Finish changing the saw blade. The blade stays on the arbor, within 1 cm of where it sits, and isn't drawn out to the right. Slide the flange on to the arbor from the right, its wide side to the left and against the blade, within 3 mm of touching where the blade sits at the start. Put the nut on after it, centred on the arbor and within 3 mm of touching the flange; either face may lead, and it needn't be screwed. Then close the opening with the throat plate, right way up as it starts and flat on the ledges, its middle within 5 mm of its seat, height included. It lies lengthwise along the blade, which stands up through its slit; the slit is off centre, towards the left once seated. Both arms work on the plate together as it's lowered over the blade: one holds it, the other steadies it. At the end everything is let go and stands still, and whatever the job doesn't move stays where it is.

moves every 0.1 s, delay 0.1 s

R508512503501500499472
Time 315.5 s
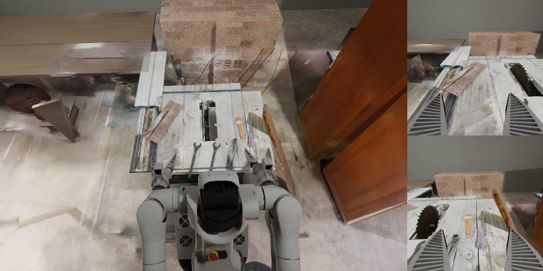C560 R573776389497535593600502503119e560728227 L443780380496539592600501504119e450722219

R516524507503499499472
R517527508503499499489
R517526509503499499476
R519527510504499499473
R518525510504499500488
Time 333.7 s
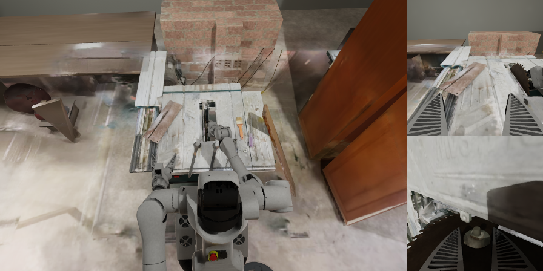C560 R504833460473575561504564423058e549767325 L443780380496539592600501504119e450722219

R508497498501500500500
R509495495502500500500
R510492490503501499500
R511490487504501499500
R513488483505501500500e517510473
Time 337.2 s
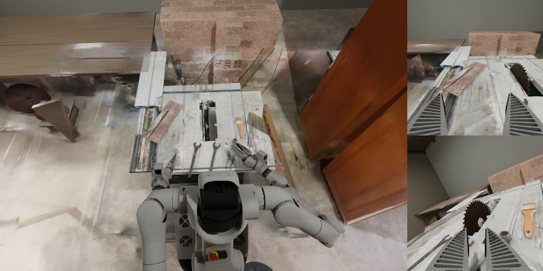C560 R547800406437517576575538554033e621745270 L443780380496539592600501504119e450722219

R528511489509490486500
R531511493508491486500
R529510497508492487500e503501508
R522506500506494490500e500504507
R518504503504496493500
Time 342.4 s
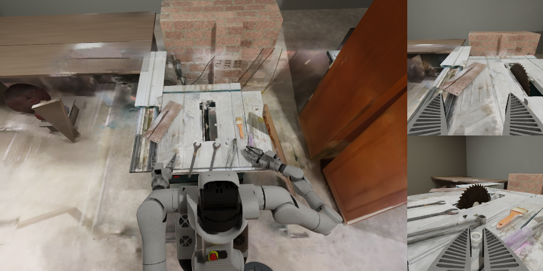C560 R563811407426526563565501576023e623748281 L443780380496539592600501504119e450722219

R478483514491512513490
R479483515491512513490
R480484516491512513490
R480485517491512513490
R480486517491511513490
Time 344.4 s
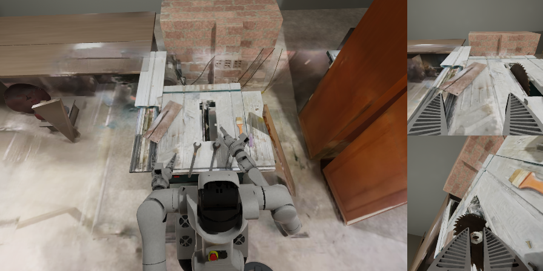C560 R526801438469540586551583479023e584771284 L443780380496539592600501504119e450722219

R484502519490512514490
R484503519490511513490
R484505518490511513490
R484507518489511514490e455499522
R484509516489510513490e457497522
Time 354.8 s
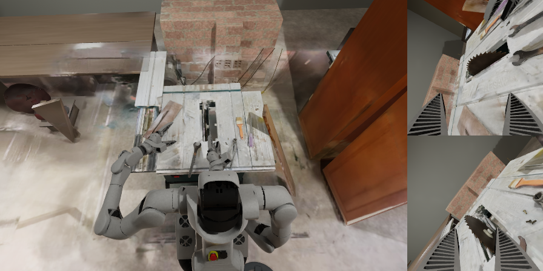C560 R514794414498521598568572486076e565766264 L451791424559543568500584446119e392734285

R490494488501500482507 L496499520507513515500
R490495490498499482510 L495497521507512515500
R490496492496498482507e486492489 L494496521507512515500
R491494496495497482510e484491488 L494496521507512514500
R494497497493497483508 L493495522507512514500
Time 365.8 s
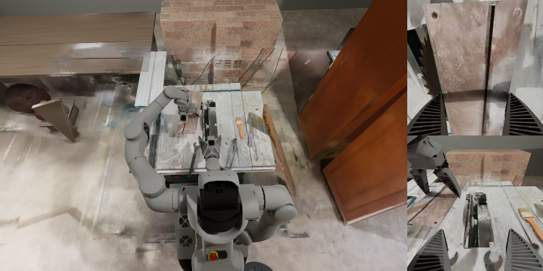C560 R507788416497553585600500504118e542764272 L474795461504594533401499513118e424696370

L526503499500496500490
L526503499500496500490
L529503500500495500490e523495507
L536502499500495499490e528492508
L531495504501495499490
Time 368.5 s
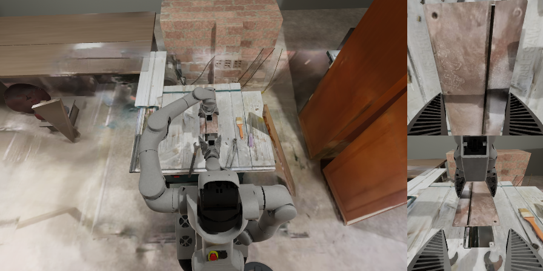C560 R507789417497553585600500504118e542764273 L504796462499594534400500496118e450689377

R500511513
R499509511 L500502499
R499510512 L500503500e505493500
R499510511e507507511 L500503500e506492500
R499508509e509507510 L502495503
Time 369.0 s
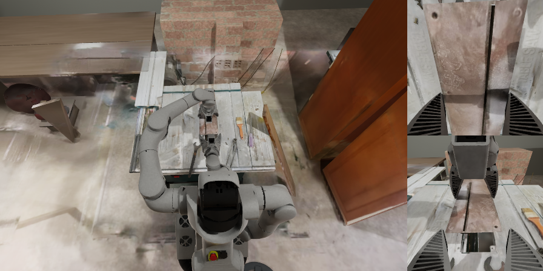C560 R506794423496554584600501504118e542765277 L503798461498594533400499496118e451688377

R503505508 L502496502
R502503507 L502500500
R501502506 L501501500
R500502505 L501502500
R500502506 L500502501e505494500
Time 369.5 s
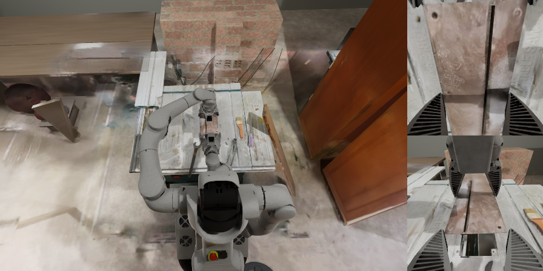C560 R507796426497553585600500504118e544767281 L504797462499594533400500496118e451687377

R500502506 Le505493499
R500501506e505504507 L500495503
R501501504e505503505 L500497502
R501501503
hold
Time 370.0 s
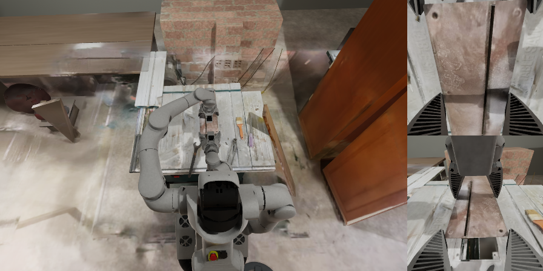C560 R506796428497553585600500504119e544768283 L504798462499594534400500496118e453685377

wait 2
R501501500500499500495
R501501500500499500495
R501500500500500500495
R501500500500500500509
hold
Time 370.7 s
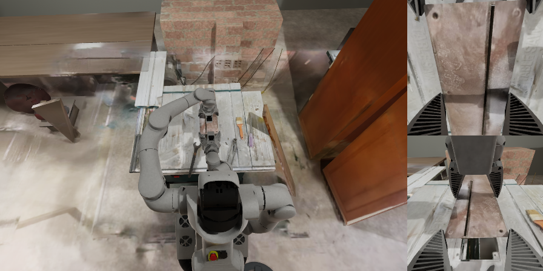C560 R506796428496553585600500505119e545768283 L504798462498594534400500496118e453685377

hold
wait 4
L500502499499499501490
R500502499 L500503499
R500503499 L500504499
R499505499 L499506499
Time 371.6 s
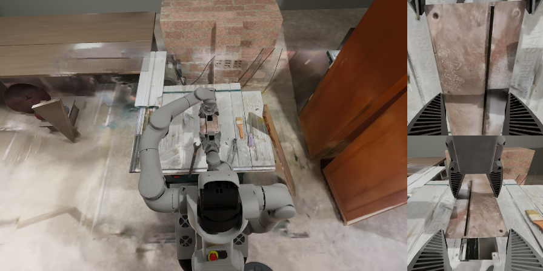C560 R507797428496553585600500505119e545768283 L504798462498594533400499495117e454685377

R499505499 L499507499
R499504500 L499505499
R499502500 L499503500
L499502500
L500502500
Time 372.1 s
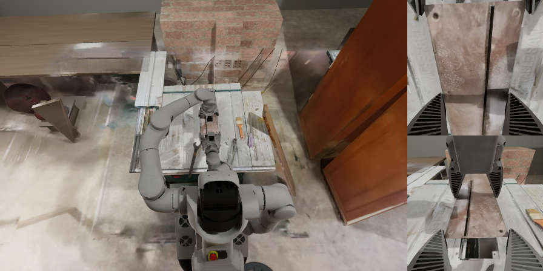C560 R507798428496553585600500505119e546768283 L504799462498594533400499495117e454686377

L500502500
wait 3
R499505500 L500506500
R499510500 L500511500
R500515500 L500515499
R500516500 L501516499
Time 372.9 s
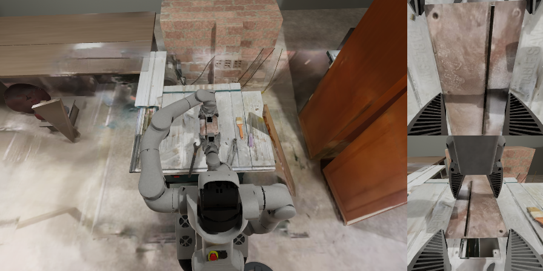C560 R506800428496553585600500505119e546768282 L504802462497594533400499495117e455687377

R500517499499501500500 L501516499
R500517499 L501516499
R500517500 L501516499500501499490
R500516500 L501516499
R499511499 L500511499
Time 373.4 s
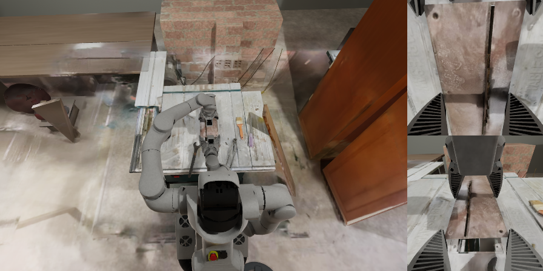C560 R506809428497554584600500504119e547769281 L504811462498594533400500496117e457692377

R500509499 L500509499
R500508500 L501508500
R500508500 L500508500
R500507500 L500507500
R500505500 L500504500
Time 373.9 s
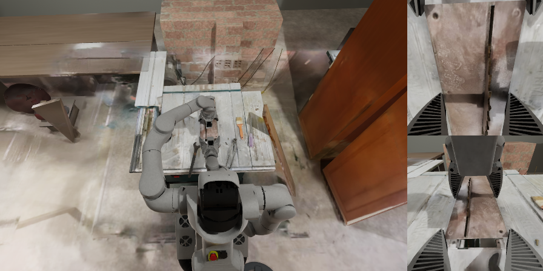C560 R506812428497554584600500504119e548769281 L504814462498594533400500496117e458694377

R500505500 L501504500
R500506499 L501505500
R500507499 L500506499
R499506499 L500505499
R499503500 L500503500
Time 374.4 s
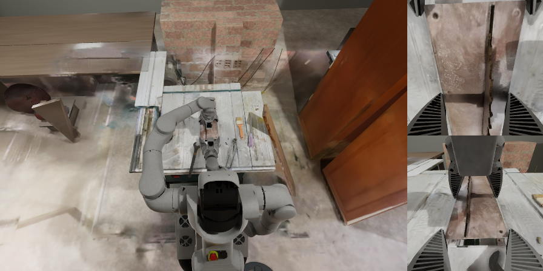C560 R506815428497554584600500504119e549769281 L504817462498594533400500496117e459695377

R500502500
hold
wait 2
R499502499500501500500 L501502500500501500490
R498504499 L501504500499502500490
R498505499 L500505499
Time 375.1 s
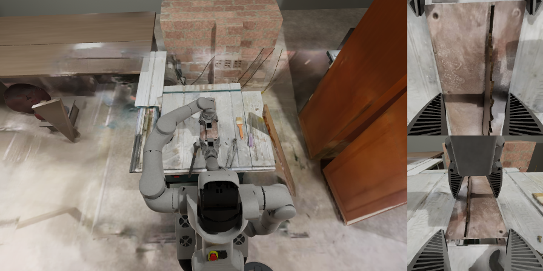C560 R506816428497554584600500503118e549769281 L504818462499594533400500496117e459696377

R499505500 L500505499
R499504500 L500504499
R499501499499500499514 L500503500
L500502500501500500490
L500502500502500500490
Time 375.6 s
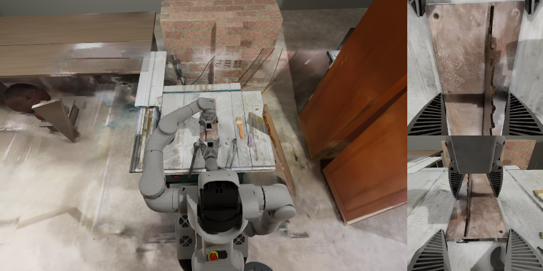C560 R506818427498555584600500503119e548769281 L504820462499595532400500498117e460697377

R499498501
R499498501
R499498501
hold
hold
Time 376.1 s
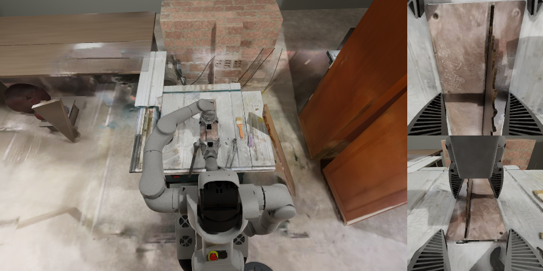C560 R506818428498555584600500503119e548769281 L504820461499594534400500498117e459697377

hold
hold
L499501501
L498501502501499500490
L498501502
L499500500
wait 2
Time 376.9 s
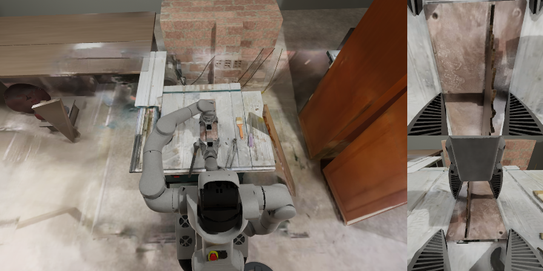C560 R506818428498555584600500503119e548769282 L504820462499594535400500497117e458697377

hold
hold
R501500498 L500500500500500500514
R500499496 L500500500500500500505
R500497492
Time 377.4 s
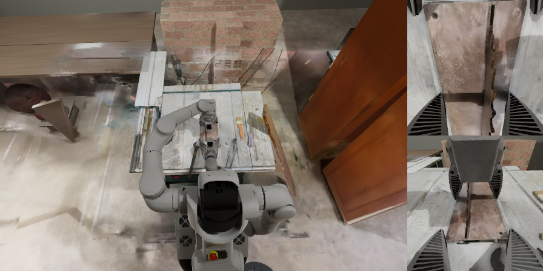C560 R506817428498554584600500503119e548769281 L504820462499594535400500497117e458697377

R501497489
R501489484 L500496500
R501481480 L500492500
R503476478 L500489501500499501500
R505475478 L500487502499499502500
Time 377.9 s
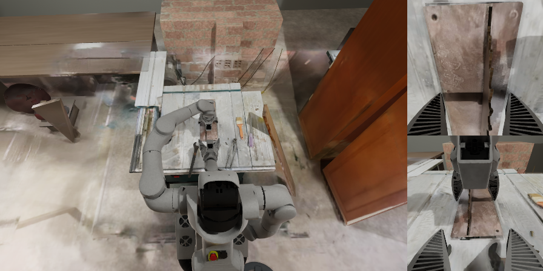C560 R506809420498554584600500503119e549767275 L503819462498594534400499496119e458696377

R505477480 L501491501
R504481483 L502495501
R504485486 L501498500
R503492491e496494489 L502499500
R502494493e495494489 L502499500
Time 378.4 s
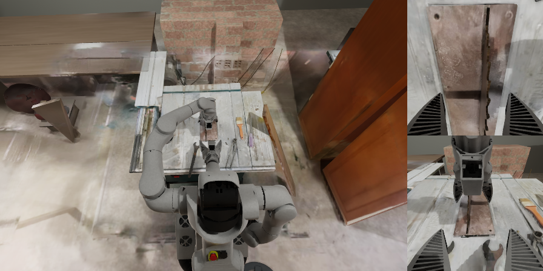C560 R508799414498554584600499503119e549765270 L503817462496594534400497496119e459695377

R499494491 L502499501
R500493492 L501499501
R501495494
R501496495
R501496495
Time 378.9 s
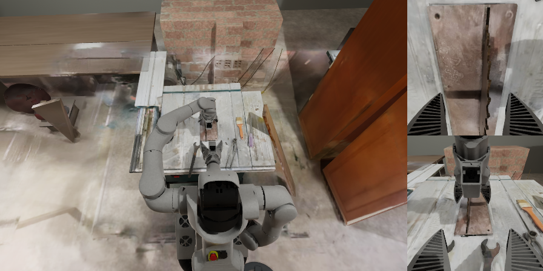C560 R509796411498554584600499503119e548764267 L503817462496594534400497496119e459695377

R501496495
R501497495
R501497495
R501499497e497496494
R501501498e497496495
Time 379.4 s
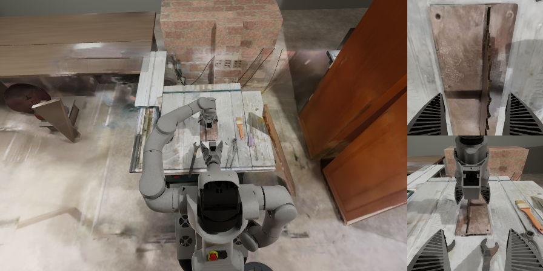C560 R509793410498554584600499503119e548763266 L503817462496594533400498496119e459695377

R499502498
R499501499
hold
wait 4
L500500500500500500474
L500500500500500500474
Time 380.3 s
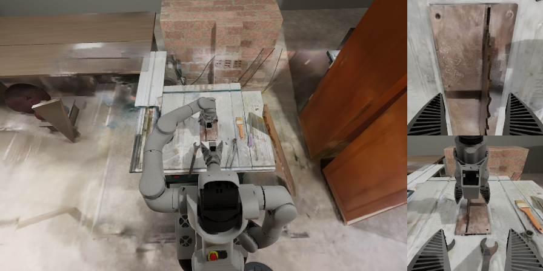C560 R509794409498554584600499503119e547762265 L503817462496594533400498496112e459695377

L500500500500500500488
hold
hold
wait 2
L501501500
L502503500
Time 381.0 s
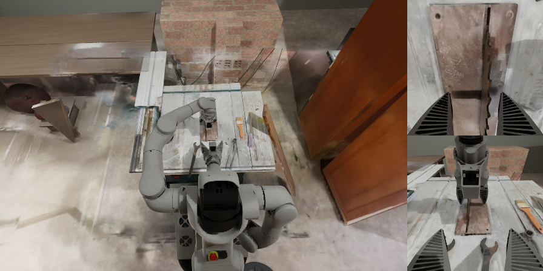C560 R509794409498554584600499503119e547762265 L503817462496594534400498496092e459695377

L502504499
L500505499
L499505499
L499505499
L498505499
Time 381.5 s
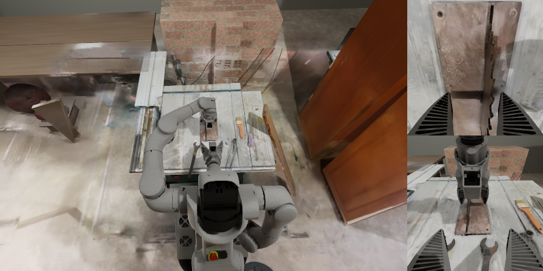C560 R509794409498554584600499503119e547762265 L504817462497594534400498495092e460696377

L498505499
L498505499
L498504498
L499504498
L499504499
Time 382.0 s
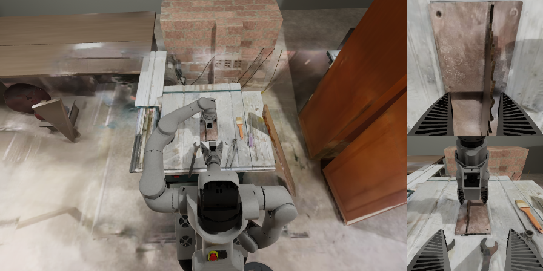C560 R509794409498554584600499503119e547762265 L504818462497594534400498496092e461696377

L498504499
L498503499
L499502499
L499502499
L499502499
L499502499
L500502499
L500502499
L499502499
L499502499
L499502499
L499502499
L499501499
L499502499
L499502499
L499503499
L499503499
L500503499
L499503499
L499503499
L499503499
L499503499
L499503499
L499502499
L499502499
L499502499
L499502499
L499502499
L499502499
L499502499
L499497499
L498492499
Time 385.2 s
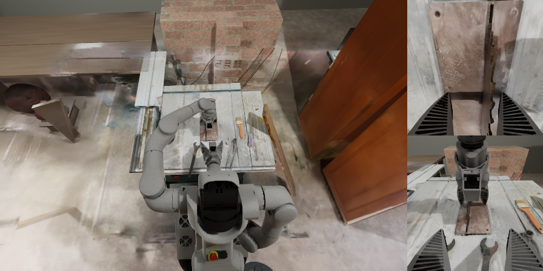C560 R509794409498554584600499503119e547762265 L503819462497594534400498496092e459695377

L495480499500500500518
L492469501500500499518
L490457499501499499521
L488449496501499500512
L490451494501499500507
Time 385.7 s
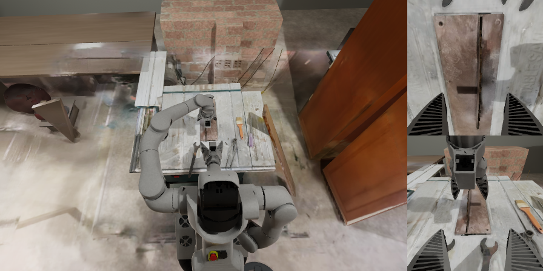C560 R509794409498554584600499503119e547762265 L500805459497594533400498496118e451688377

L492456493
L493460490
L494461490
L496475496
L498488501e498488497
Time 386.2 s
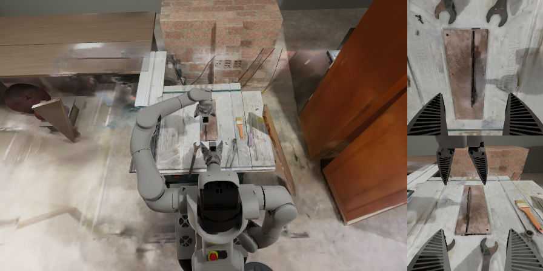C560 R509794409498554584600499503119e547762265 L497788454497594533400498496119e441679375

L499495501e501492499
L502494503
L503496502
L503496501
L501498501
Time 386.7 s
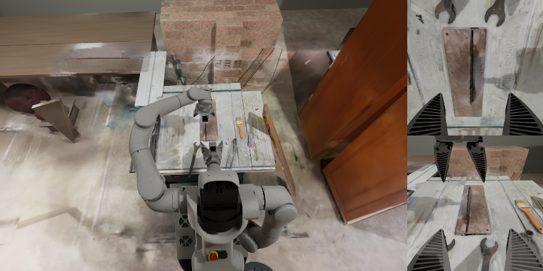C560 R509794409498554584600499503119e547762265 L497787454496594533400498495119e441677374

hold
hold
hold
hold
hold
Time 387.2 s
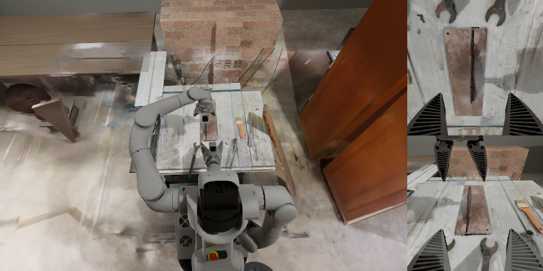C560 R509794409498554584600499503119e547762265 L497787454497594534400498495119e441677374

hold
hold
hold
hold
hold
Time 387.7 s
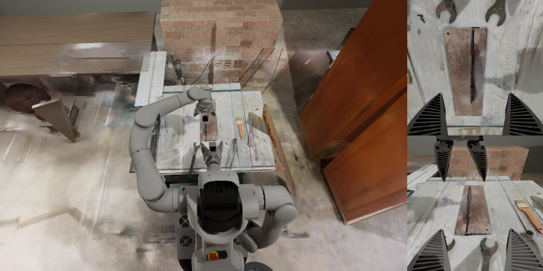C560 R509794409498554584600499503119e547762265 L497787454497594534400498495119e441677374

hold
hold
hold
hold
hold
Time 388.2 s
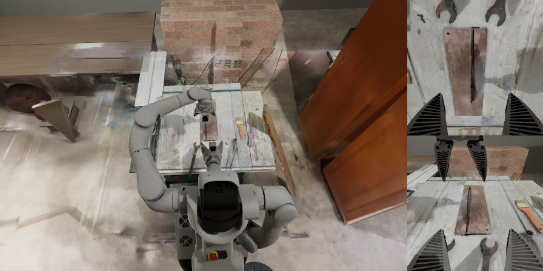C560 R509794409498554584600499503119e547762265 L497787454497594534400498495119e441677374

done
